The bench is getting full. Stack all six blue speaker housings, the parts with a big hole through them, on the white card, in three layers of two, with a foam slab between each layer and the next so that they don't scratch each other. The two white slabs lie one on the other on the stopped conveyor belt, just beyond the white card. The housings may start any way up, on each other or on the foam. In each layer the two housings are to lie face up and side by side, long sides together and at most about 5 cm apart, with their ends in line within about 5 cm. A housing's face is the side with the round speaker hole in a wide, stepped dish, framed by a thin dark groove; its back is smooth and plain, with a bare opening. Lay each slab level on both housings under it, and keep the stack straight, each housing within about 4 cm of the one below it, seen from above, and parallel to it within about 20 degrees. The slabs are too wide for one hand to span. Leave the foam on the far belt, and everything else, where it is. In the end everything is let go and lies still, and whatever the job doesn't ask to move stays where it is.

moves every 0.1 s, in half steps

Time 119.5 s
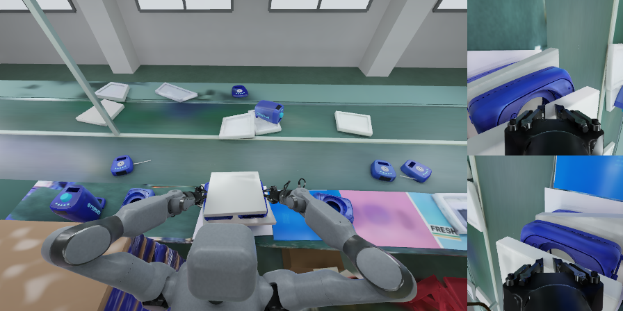C550 R539739383458573553508562422016e601643268 L461740382531576558506438578016e399624280

R494522496 L506522494
R494514494 L506514496
R498504496 L502504498
R502500496 L496500496
R514490497 L484490497
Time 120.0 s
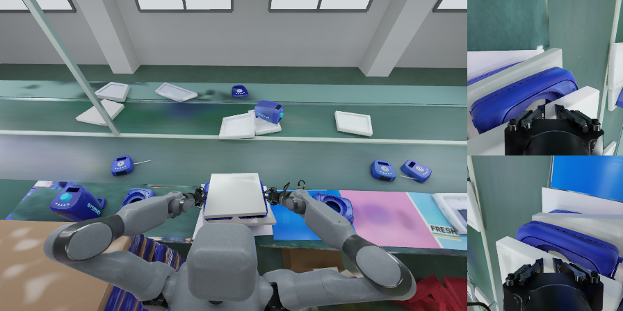C550 R539742383457573553508561421016e601643269 L461742382532576557507438578016e399625282

R526480499 L474480497
R536466504 L468468499
R538460504 L464460502
R530464505 L472464503e502496462
R522472505 L478472505e507494472
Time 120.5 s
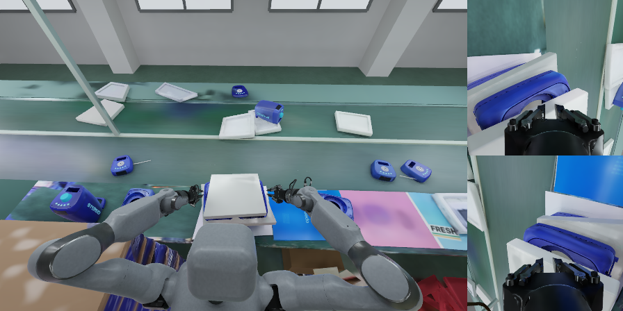C550 R544734382456573552509561421016e602643263 L456734380533575557507438578016e396625273

R514486505 L486488503
R510496506 L490496502
R508500502 L494502502
R506500502 L494502502
R506500502 L494502502
R506500502 L494502500
R506502502 L494502500
R506500502 L496502500
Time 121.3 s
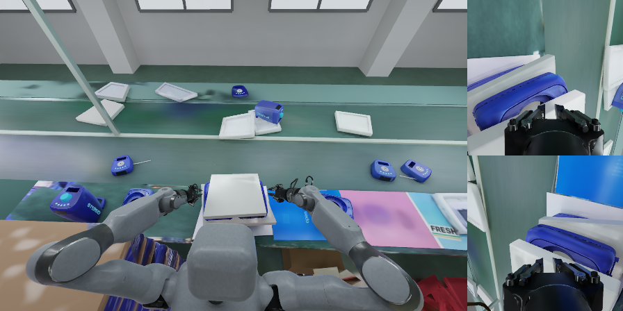C550 R545733382456573552508561421016e602643262 L455733381532575557507438578016e397624271

hold
hold
hold
hold
R506498502500502500540 L492496500498496498540
R512496501500506502540 L486494501498494498540
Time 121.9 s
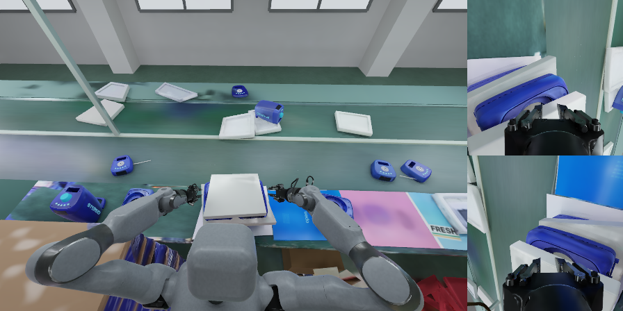C550 R547732382457573553507561421035e602644261 L453733381532576557505439579035e396625271

R540502504496524508540 L458496504496486496540
R566510507493538514540 L434502505492478494523
R597530510489554523530 L400514508488466491511
R617542513485566527518 L378524509485460489500
R631550512483572529506 L364532508483456487500
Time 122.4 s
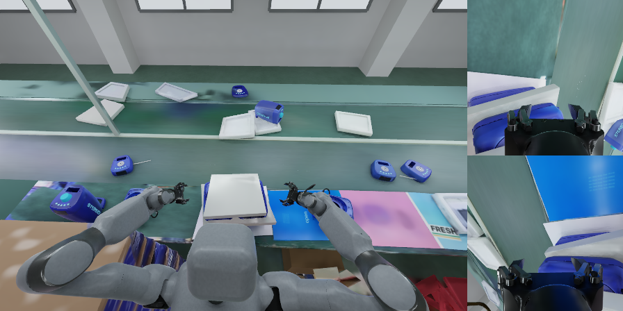C550 R569739385471573562461551423085e604646257 L431737382522580556480448583067e392626268

R633550514485572529500 L360534508483454487500e496502504
R635552512485574529500e513514511 L360534510483454487500e501500516
R633552512485574527500e511514522 L356536510483454489500
R635556512483572527500 L356538510483454489500
R635556514483572529500 L358538508483454487500
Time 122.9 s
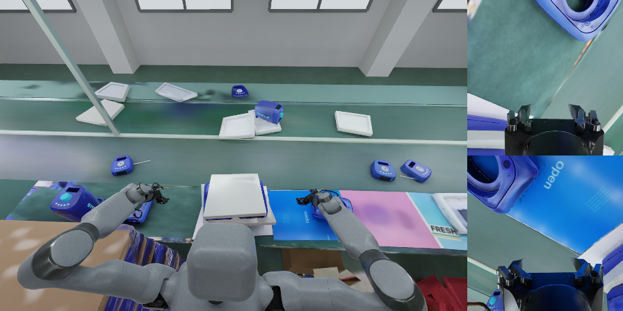C550 R600750387493577564414528457086e608651259 L400745384511586550446463576067e390628271

R637554516485574527500 L360536508483456487500e488512549
R635550518485574527500 L358536510483456489500e490514556
R621546515487564525500e507516562 L354538510482454491500
R611538515489558521500e495500568 L356538510483454489500
R581524510493540512500 L356536510483456489500
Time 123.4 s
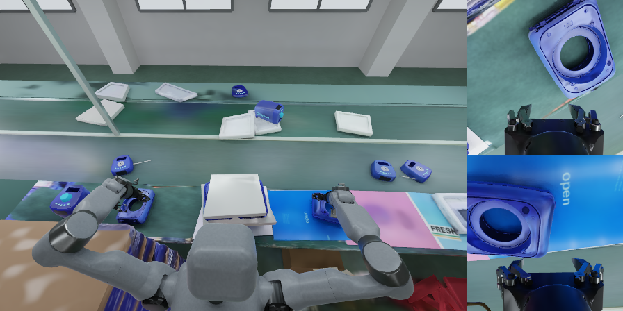C550 R631763390510585552401502515086e612658272 L366754385504592539417481552067e385633284

R552516508494524506500 L354536508483456489500e477544577
R522508505498512504500e485486529 L354536512484454491500e480552585
R508504502e481476525 L350538509482454491500
R504502498 L368534510486460491500
R502506498 L380528511490466492500
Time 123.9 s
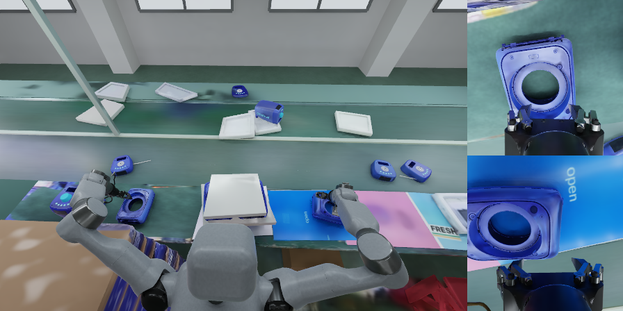C550 R637765391513587548403500525086e609655278 L329764386502597523401498515067e378649304

L418518512492476496500e497556566
Re485482517 L442512509496484498500e508538556
Re485482517 L470506503496494502500
L484504497
hold
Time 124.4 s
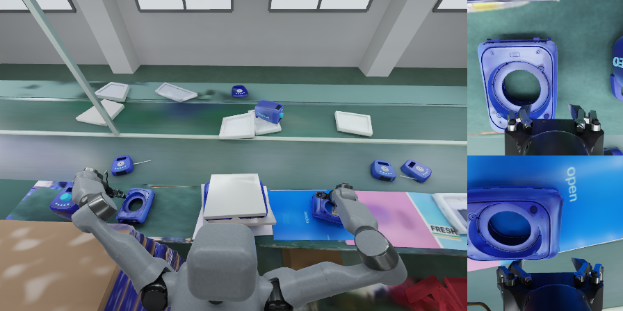C550 R637765391513586549403500526086e608654280 L320766387501598520400500505067e377657313

hold
hold
hold
hold
hold
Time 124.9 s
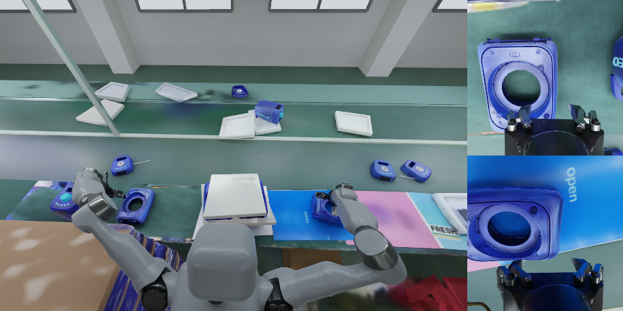C550 R637765391512587549403500525086e607654280 L320766387501598520400500505067e377657313

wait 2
R500506500 L500508500
R500514500 L500516500
R498532500 L502534500
R498548500e503514522 L504548500
R498562498e507522526 L504564498e503526528
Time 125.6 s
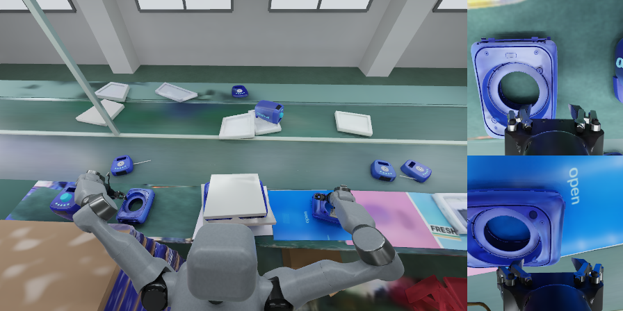C550 R637772391513586549403500526086e608656283 L320773388501598521400500505067e376659315

R498568498 L504572498e503532532
R496568500 L500574492
R498564500 L502568494
R498552500 L504556498
R500542500 L502546500
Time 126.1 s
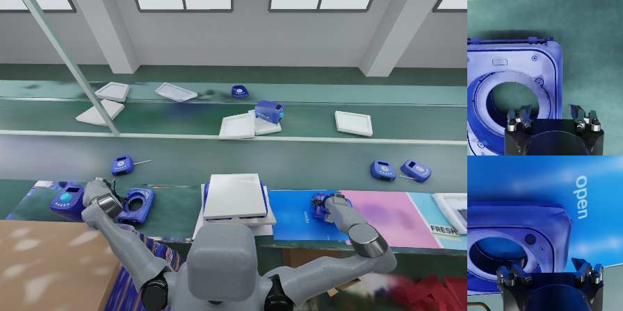C550 R637787391512587548403500526086e611662288 L320787387501598520400500505067e376666319

R500526502 L500528502
R500514500 L500516502
R500504502 L500506502
hold
hold
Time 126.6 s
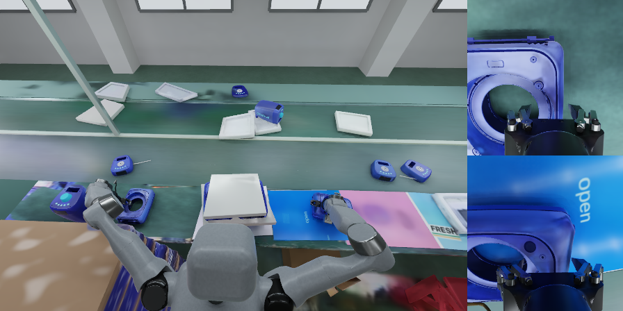C550 R637790391513587548403500526086e611664290 L320791387501598520400500505067e375668320

hold
R498500502500498500460 L500500502502500500460
R498500502500498500460 L500500500500500500460
R500500500500500500460 L502500500500500498460
R502500498500500500474 L502500500500500500476
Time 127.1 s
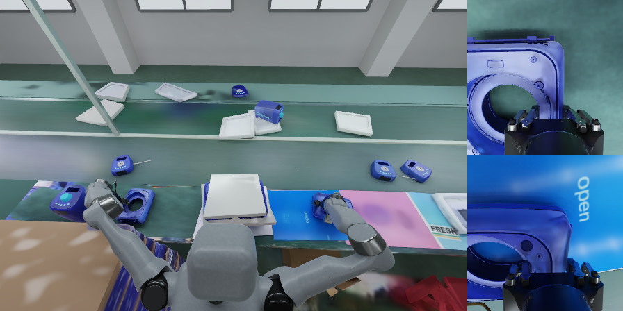C550 R637790392512587549403500525053e611665290 L320791387501598520400500505034e375669320

R502502498500500500479 L500500502500500500481
R502502498500500500479 L500500500500502500481
R502502498500500500479 L500500500500502500481
R500492498 L502490500
R498484498 L504482500500498500490
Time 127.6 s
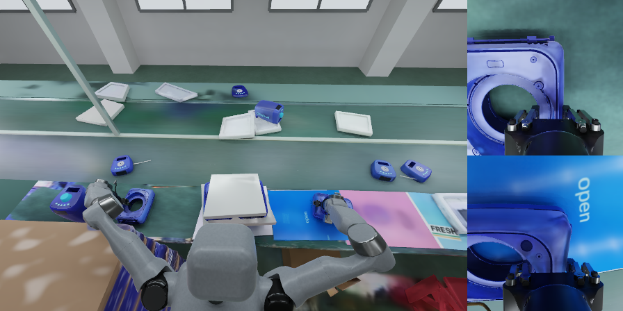C550 R637790391512587548403500525053e611663289 L320791387501598520400500505034e376667319

R482458497500490500490 L520456507504494500490
R466432500502482500490 L535436512508490500490
R444404500502470498490 L565414519512484497490
R428394493502460498490 L583404518514480497490e556398463
R417388490502454500490 L601398522518480499490e572392459
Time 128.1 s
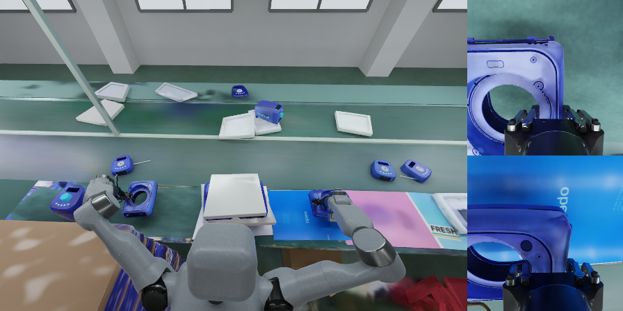C550 R625772387500587549400499501053e607653280 L334773391498596529400501491034e384650312

R415388486502454500490 L601398518518482501490
R413388484502452500490 L605402513518484501490
R411386486504452500490 L603402515520486503490
R413388486504454498490 L605400517518488503490
R413388486504452498490 L607400519516490503490e596436452
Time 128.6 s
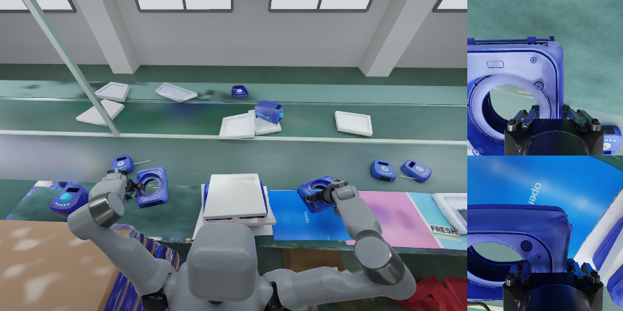C550 R602746381479587544409498459053e598640271 L359749396491590543403501477034e402629299

R411388486504452498490 L609398521514492503490e598444452
R411388488504452498490 L609396521510494504490
R407398486504452500490 L613398519508494504490
R403408486504452500490 L615400519506494504490e561472441
R395428481504452498490 L614422505e537480440
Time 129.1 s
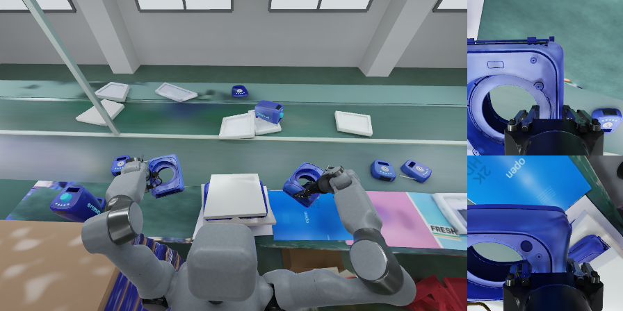C550 R579724376461587532435498424053e591633268 L386725399485587547405500469034e424619287

R385442479504450498490 L616438499502500500490
R375464474502450500490 L621462485494504500490
R371478472502450500490 L623478475490506500490e529492467
R364490468500450500490 L631488466486510499490e509494470
R362494466500450498490 L645490464484516495490
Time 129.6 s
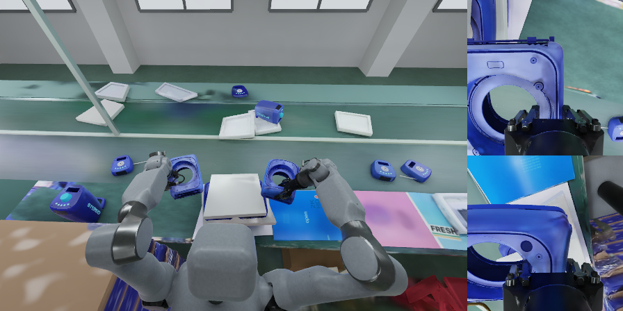C550 R551717369452586515468499405053e586630270 L413720393487590541404499471034e432616279

R366502466500452498490 L645490464482518497490
R372504468502454500490 L637488464482518499490e394510513
R399512472500462500490 L639490468484522493490e366520538
R421516479500470500490 L647494469483524489490
R453516488500484500490 L617504475486518493490
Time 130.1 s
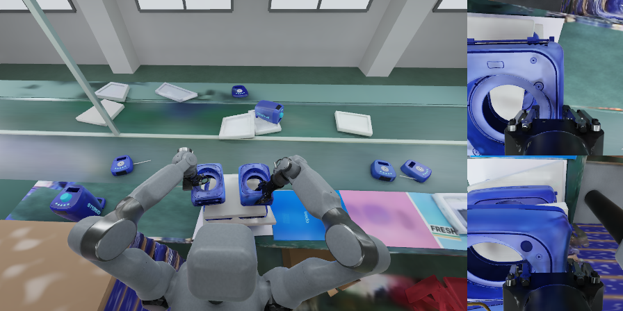C550 R524720362450587498503499400053e580628280 L447719382495597525401498487034e417619284

R476514495500492500490 L585510482490514494490e480516545
R490506498 L546514492496508496490e470516537
R492500500 L526512499
R494496500 L508506502
R494496500 Le488506511
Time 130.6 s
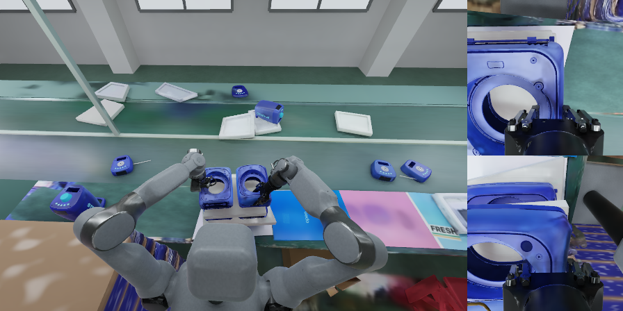C550 R522722361450587496506499400053e580628281 L458722380499598520400500493034e413622290

R494496500 L502498502e488506509
R494496500 L502498502
R496496500 L502498502
R496498500 L500496504
L500496504
hold
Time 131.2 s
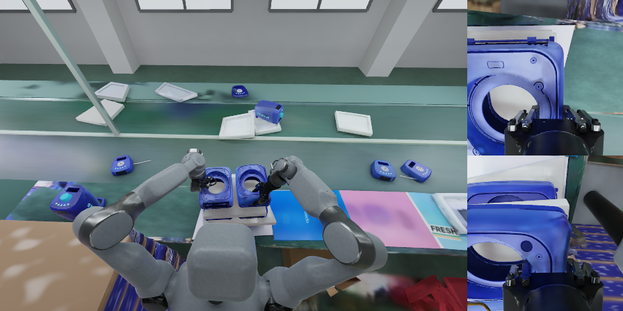C550 R521722361450587496507499400053e579628281 L458722380499598521400500493034e411623291

hold
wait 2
R500504500 L502506500
R500510500 L500510500
R502520500 L500522498e465522530
R502530500 L500530496e454528538
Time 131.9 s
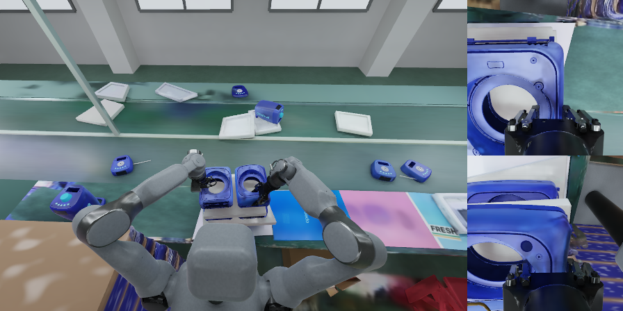C550 R521724362450587497507500400053e579628282 L458724381499598522400500493034e408624294

R504534498 L504534494
R504532498 L504532494
R504524498 L502522496
R504516498 L502514496e475520523
R504508498 L500508496e475518521
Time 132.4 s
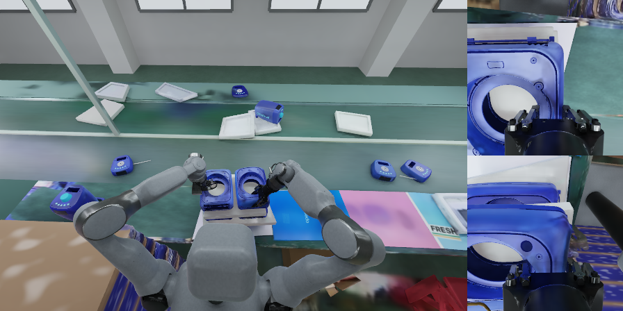C550 R521728362450587497507500400053e580629284 L458729380499598522400500493034e403628298

R504506498 L502506496
R504506498 L502504496
R504506498 L500504496
R504506498 L500504496
R504504500 L500504496
R504504500
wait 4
R500500500500500500524 L500500500498500500535
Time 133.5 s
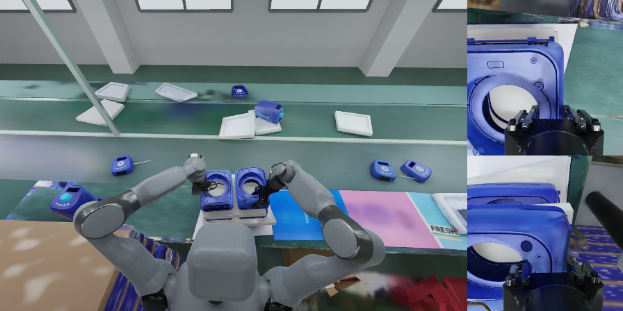C550 R521729362450587496507500400054e580629284 L459730380499598521400500493036e401629299

R500498500500500500524 L500498500498500500535
R500490500500500500520 L498490504500500500529
R498484500500500500506 L498484502500500500511e480514509
R496464502 L500464502e476512505
R496448502 L504450502
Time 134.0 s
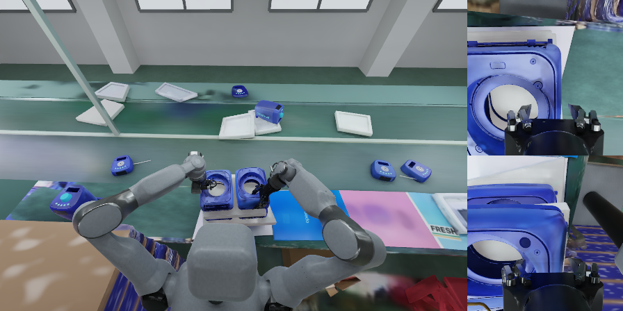C550 R522727361450587495507498400075e580629283 L458727379498598520400500494068e399630300

R500432504504500502500 L498434506
R506424504 L490424506504500500500
R524426503508500500500 L472426507508498500500e471504475
R538432504512500499500 L458430506510498500500e457512472
R564440503514500499500 L434440507514500497500
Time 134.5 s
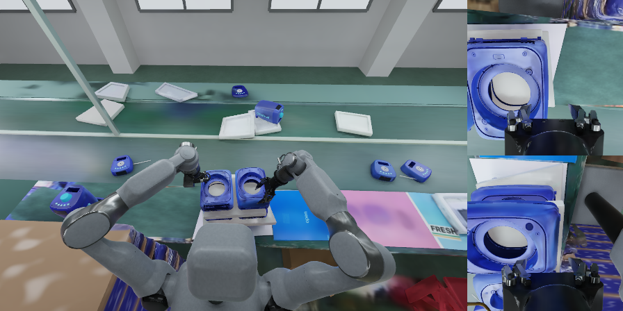C550 R529709361451587500507503400075e581628274 L451709380498597525400500494068e393631293

R582448502518500501500 L418446508518500497500
R588454502518500501500 L410458502516500497500
R584460498516500501500 L414466500514500499500
R558470501512500499500 L438476501510498500500
R536480500510500500500 L460484500506498498500
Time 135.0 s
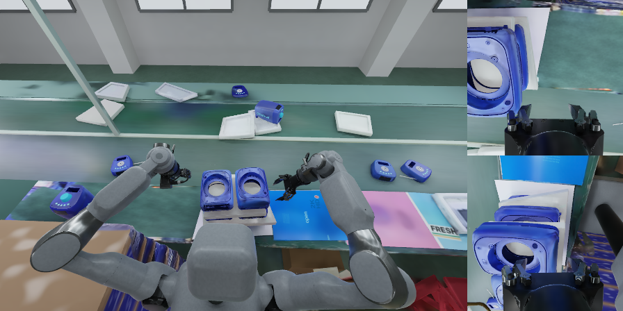C550 R548700361451586510507516401075e589632264 L433700381499593537400501493068e379638283

R514488499 L480494499
R504494500 L494498500
hold
hold
hold
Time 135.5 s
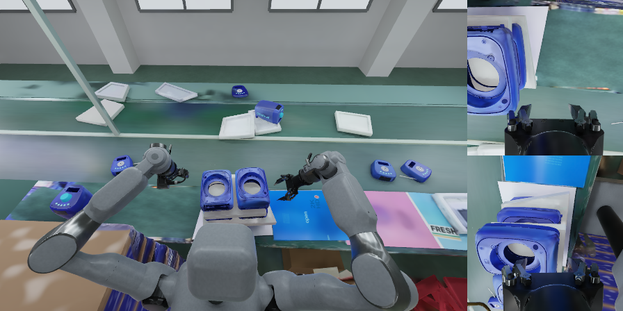C550 R549699361451586512507517402075e590632262 L431700381500593537400502493068e376640282

hold
hold
hold
hold
hold
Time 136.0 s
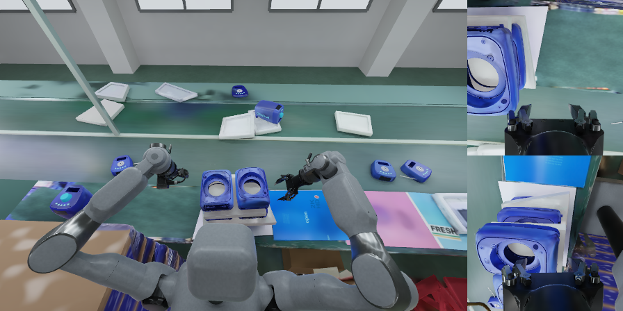C550 R549699361451586512507517402075e590632262 L431700381499593537400502493068e376640282

hold
hold
hold
hold
hold
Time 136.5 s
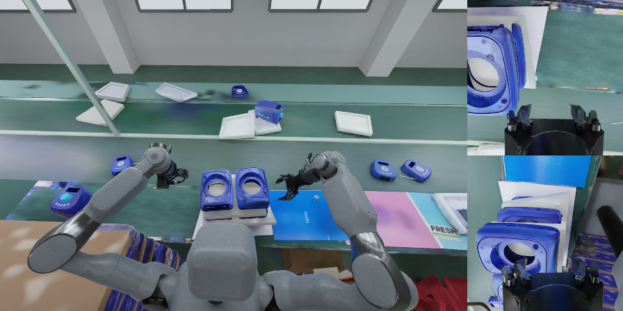C550 R549699361451586512507517402075e590632262 L431700381499593537400502493068e376640283

done
